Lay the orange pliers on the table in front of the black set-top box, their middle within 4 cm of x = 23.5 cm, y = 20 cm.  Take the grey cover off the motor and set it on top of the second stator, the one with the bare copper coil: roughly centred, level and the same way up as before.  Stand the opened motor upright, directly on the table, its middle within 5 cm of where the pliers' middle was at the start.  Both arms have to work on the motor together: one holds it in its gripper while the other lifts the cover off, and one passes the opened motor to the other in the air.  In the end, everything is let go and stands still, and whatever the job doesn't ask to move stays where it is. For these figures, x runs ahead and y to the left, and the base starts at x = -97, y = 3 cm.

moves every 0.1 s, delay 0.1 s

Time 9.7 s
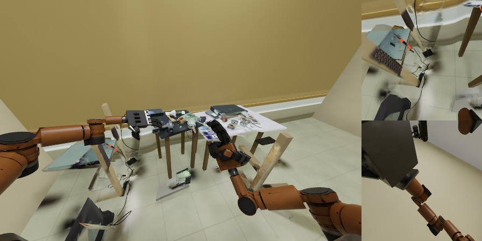C532 R544599349441436451563501423150e637626305 L432636424476595518546496589151e343581335 E500532

R497503476492477509500e503495507
R499505479491479508500e503495506
R500506482491480507500e503496506
R500508485490481506500e503496505
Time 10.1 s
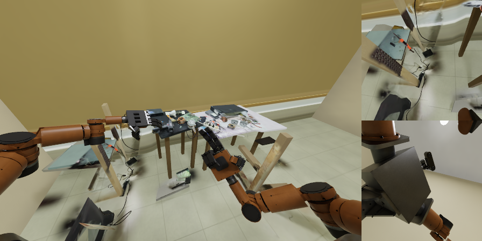C532 R543601339470422445586503449150e637624308 L432636424476595518546496589151e343581335 E500532

R501509487490484505500e502496505
R501509489491485504500e502497504
R501509492491486504500e502497504
R501508494491489503500e501497503
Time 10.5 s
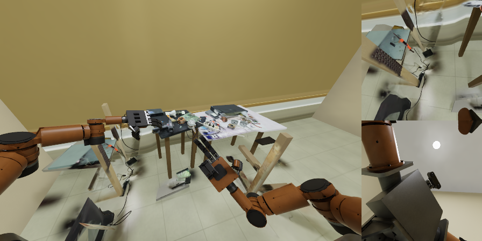C532 R544605335490412453595505470150e639623309 L432636424476595518546496589151e343581335 E500532

R500508495492490502500e502498503
R501507496493492502500e501498502
R501505497495494502500e501499502
R501504499497496501500e500499501
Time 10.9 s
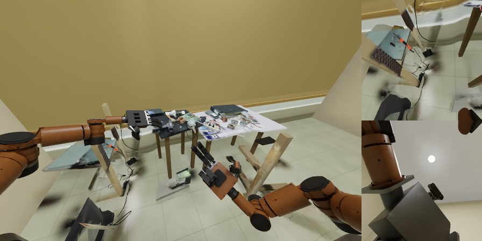C532 R544608333499407462598506483150e639622311 L432636424476595518546496589151e343581335 E500532

R500503499498498500500e501499501
Re500500500
hold
hold
